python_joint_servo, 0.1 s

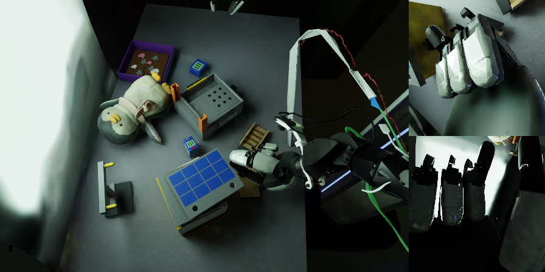R joints -72 -31 57 10 62 -35, 418 -301 168, 8 77 -63, -96 -11 -26, 34, tips 41 102 69, 45 43 74, 24 75 5, 38 73 -10, 51 70 -25. L joints 46 -52 33 -129 -41 -8, 392 151 110, 98 15 -9, -8 -5 -100, 40, tips 34 -102 76, 36 -36 79, 22 -73 12, 37 -72 -1, 51 -71 -14. Camera 461 380 678, 1 -46 -89, -100 -2 0
right.servo_j([-1.258, -0.547, 0.990, 0.182, 1.083, -0.607])
right.gripper.move(0.034)
right.move_thumb(0.041, 0.102, 0.069)
right.move_index(0.045, 0.043, 0.074)
right.move_middle(0.024, 0.075, 0.005)
right.move_ring(0.038, 0.073, -0.010)
right.move_little(0.051, 0.070, -0.025)
left.servo_j([0.800, -0.912, 0.584, -2.252, -0.707, -0.132])
left.gripper.move(0.040)
left.move_thumb(0.034, -0.102, 0.076)
left.move_index(0.036, -0.036, 0.079)
left.move_middle(0.022, -0.073, 0.012)
left.move_ring(0.037, -0.072, -0.001)
left.move_little(0.051, -0.071, -0.014)

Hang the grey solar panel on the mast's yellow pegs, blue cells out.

right.gripper.move(0.041)
left.servo_j([0.772, -0.911, 0.645, -2.332, -0.687, -0.054])
left.gripper.move(0.032)
left.move_thumb(0.034, -0.100, 0.076)
left.move_index(0.037, -0.038, 0.078)
